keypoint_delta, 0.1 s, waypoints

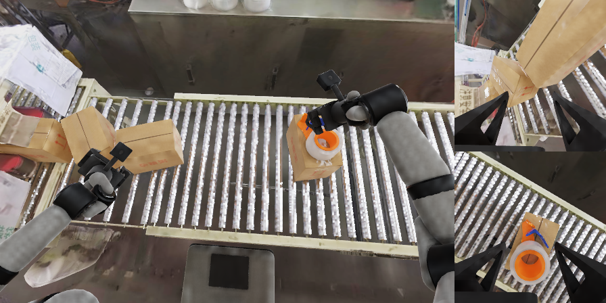R 255 590 355, -18 90 40, 90 -1 43, 88. L -395 651 249, -23 69 69, 67 62 -41, 79. Camera 848, -4 92 39, 100 4 0

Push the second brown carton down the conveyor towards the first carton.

R500500500495499497503500501 L507569513498500501492491501
